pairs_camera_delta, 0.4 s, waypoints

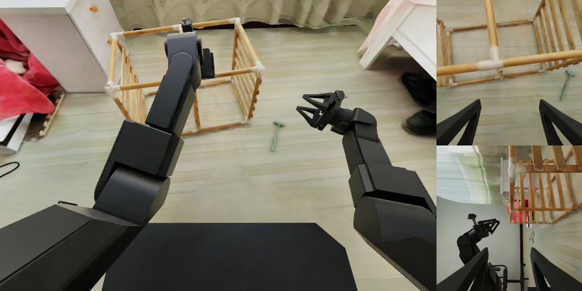R 268 -133 611, -87 -44 24, -2 50 86, 50. L -68 -213 580, 2 -5 100, 100 -9 -3, 69. Base. Camera 807, 0 -50 -86

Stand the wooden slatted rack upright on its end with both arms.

R: position x=+0 y=+0 z=+0 rotation rx=-0.1 ry=+0.1 rz=+0.0 grip=+1 | L: position x=+0 y=+0 z=+0 grip=+1 | base forward=+20 left=-7 turn_left=+0.9
